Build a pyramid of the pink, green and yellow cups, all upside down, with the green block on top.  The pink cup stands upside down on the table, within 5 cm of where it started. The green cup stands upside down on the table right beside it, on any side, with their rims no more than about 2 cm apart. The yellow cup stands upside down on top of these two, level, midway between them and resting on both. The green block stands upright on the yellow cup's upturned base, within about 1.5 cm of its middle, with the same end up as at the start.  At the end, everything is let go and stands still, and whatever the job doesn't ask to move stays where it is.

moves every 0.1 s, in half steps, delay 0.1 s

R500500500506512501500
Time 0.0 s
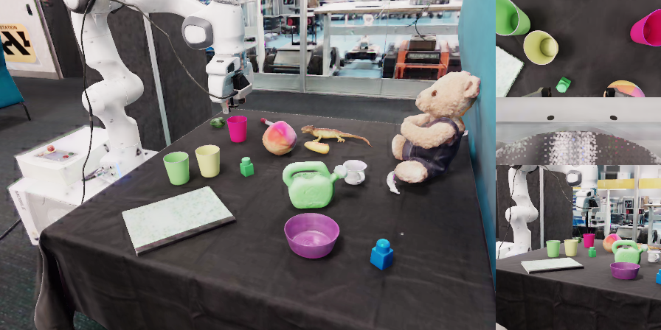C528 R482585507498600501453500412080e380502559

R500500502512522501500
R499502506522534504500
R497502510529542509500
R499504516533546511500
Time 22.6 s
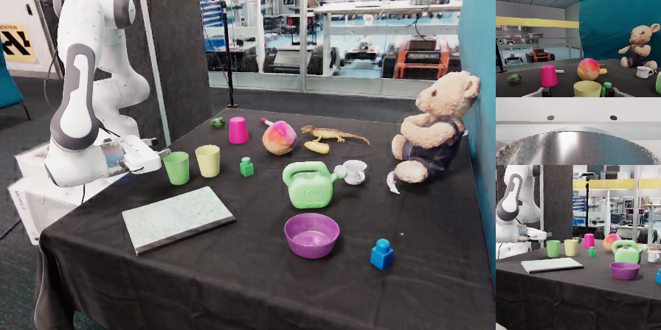C528 R430602481583504556444499583078e388512529

hold
R502530498
R502562498
R502590498
R502584496
R518592502
R532594503
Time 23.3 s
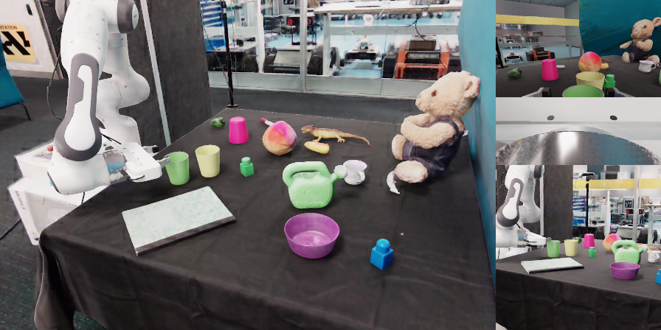C528 R429611483583505556444498583078e391514525

R532574501
R538558505
R541540508
R542528506
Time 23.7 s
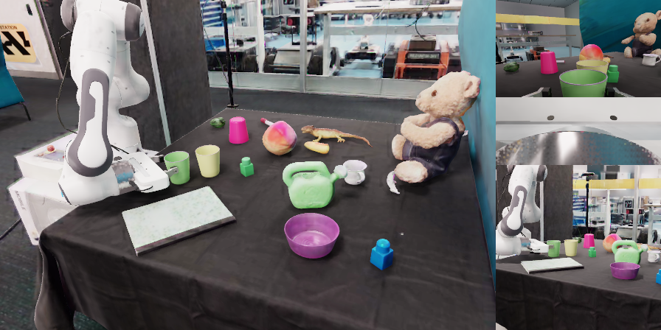C528 R433619485583504556444498583078e395518521

R540522507
R530520505
R520518502
R514518499
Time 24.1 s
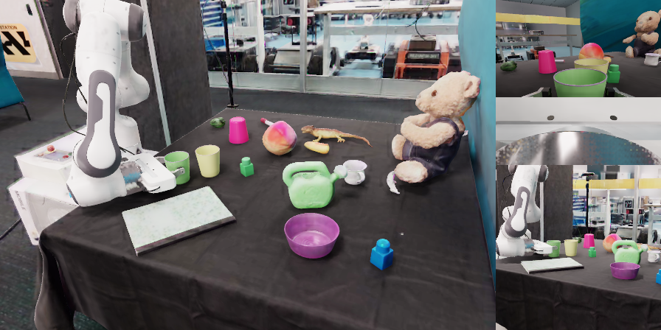C528 R437619486582504557443498582078e396518521

R512516497
R512516497498504498495
R510514499498502498495
R508514501498500498495
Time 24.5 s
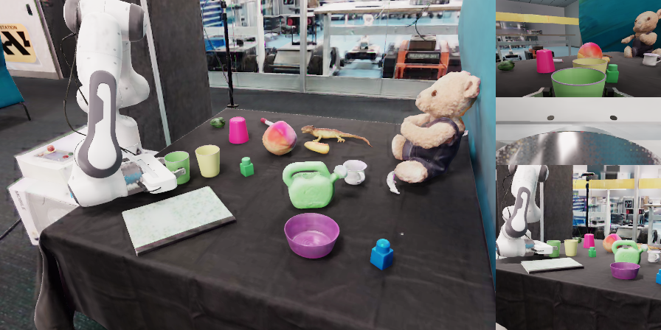C528 R437620486583504556444499583074e397519521

R504510500498500500495
R502504498500500500495
R500500496500500500495
R500496496500500500495
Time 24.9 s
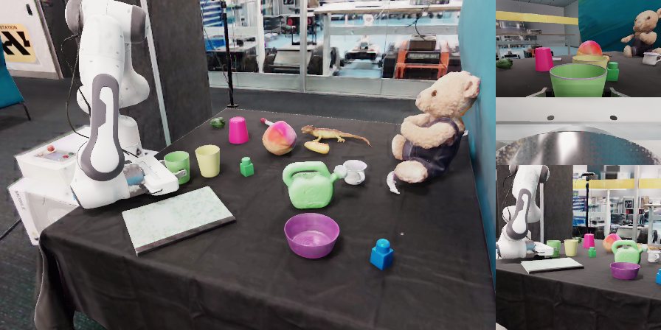C528 R438622487583504556444500583068e398520520

R500496496500500500495
R500496496500500500495
R498496496500500500508
R498466498
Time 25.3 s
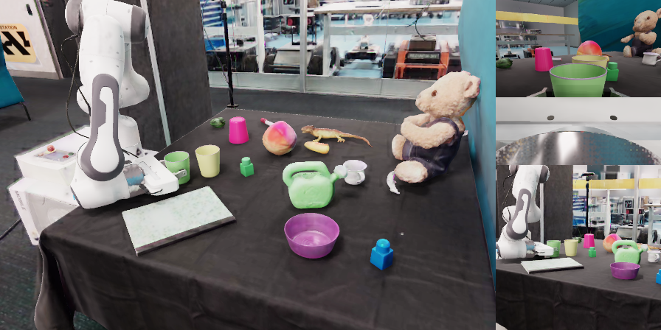C528 R438622486583504555445500583068e397519521

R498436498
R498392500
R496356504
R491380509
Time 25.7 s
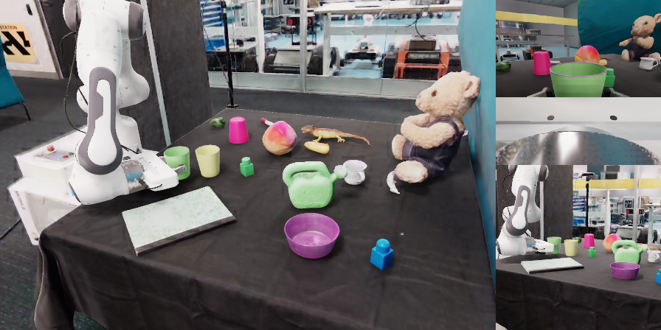C528 R439613484583503555445502583066e394516524

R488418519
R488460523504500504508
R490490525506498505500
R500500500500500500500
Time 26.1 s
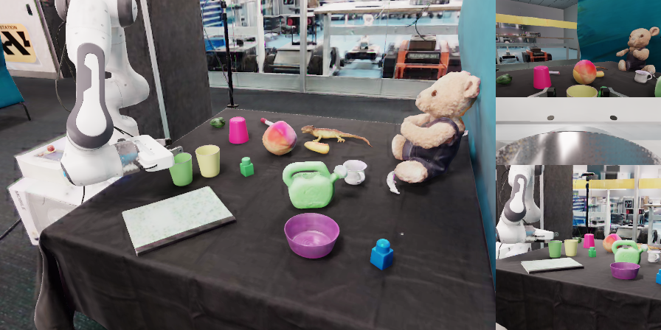C528 R439602484584503555445503584065e388510531

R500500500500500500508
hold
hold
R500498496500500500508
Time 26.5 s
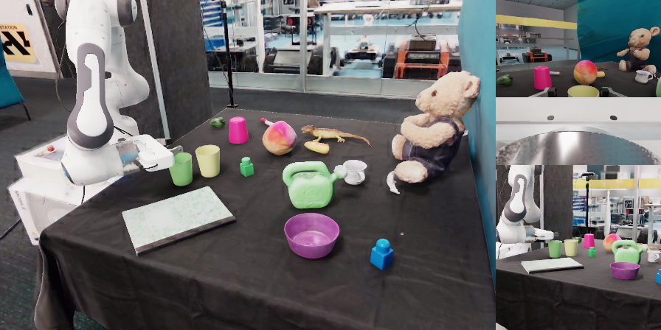C528 R439602484584503555445503584063e388510531

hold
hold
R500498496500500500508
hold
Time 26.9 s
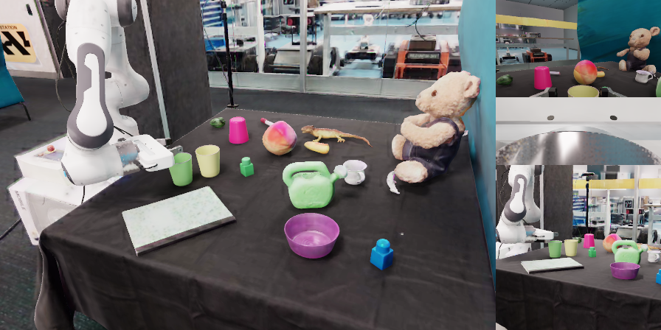C528 R439602484584503555445503584061e388510532

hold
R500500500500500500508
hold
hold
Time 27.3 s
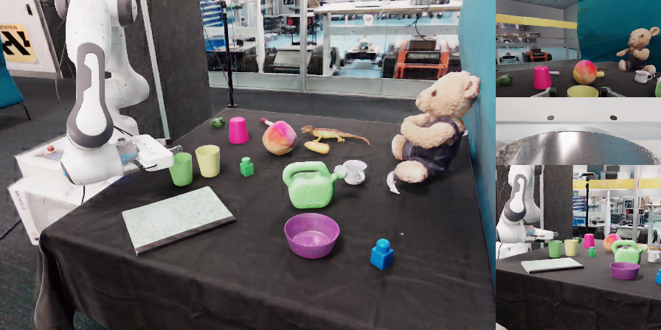C528 R439602484584503555445503584058e388510532

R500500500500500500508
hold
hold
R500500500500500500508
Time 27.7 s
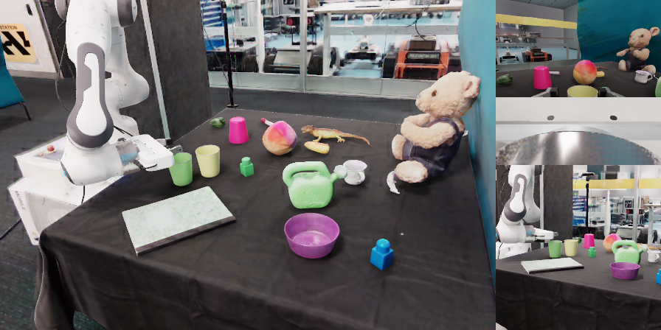C528 R439602484584503555445503584057e388510532

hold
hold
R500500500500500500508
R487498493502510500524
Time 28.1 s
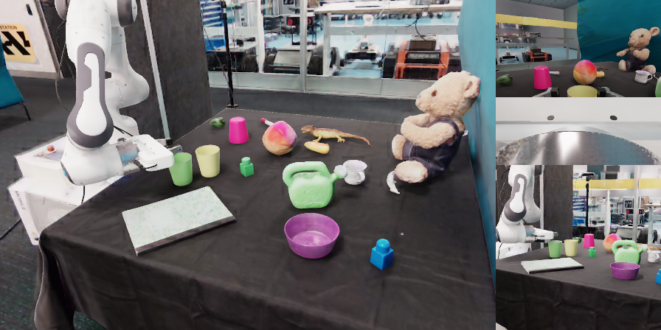C528 R439602484584503555445503584054e388510532

R475496484502520502525
R464496479504528504513
R456494480506532505500
R467522491506524503500
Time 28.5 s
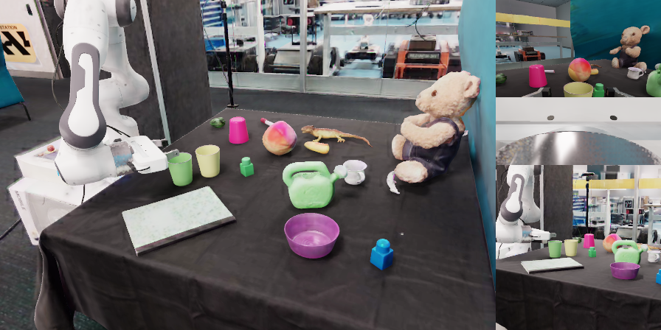C528 R435603480588505547453502588079e387510531

R478548500504516500500
R492576505504510500500
R509594511
R523606516
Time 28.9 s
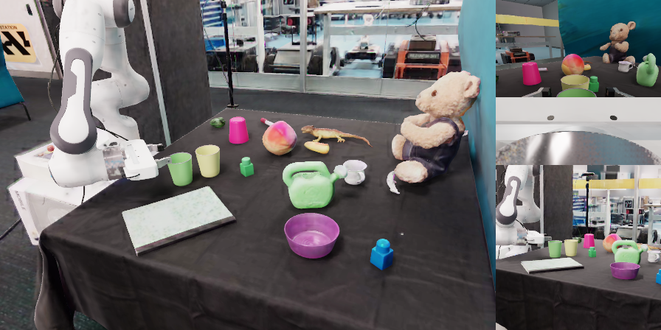C528 R433610479591505541459499591079e388512529

R523584514
R531558517
R537534515
R537516513
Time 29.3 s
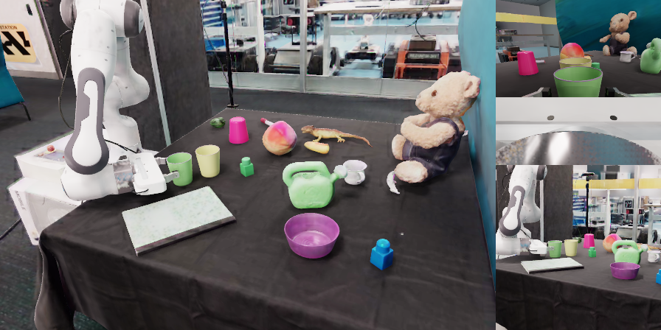C528 R437620482592504540460498592079e394516524

R533510513
R521508508
R512506505
R506506505
